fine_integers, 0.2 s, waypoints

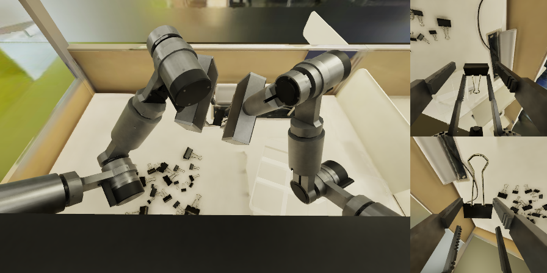R 519 -57 266, 52 22 -82, -84 28 -46, 50. L 521 -8 291, 40 -22 -89, 85 -28 45, 64. Base. Head 0 54. Camera 147 -1 694, 58 2 -82, 1 -100 -1
51898,-5709,26593,-15910,19945,-2173,5009,52057,-843,29090,22010,15653,2920,6442,0,0,0,-1,9469

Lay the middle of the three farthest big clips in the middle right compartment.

51886,-5686,26605,-15913,19948,-2167,836,51960,-368,29442,22002,15708,2878,6467,0,-1,5,-2,9460
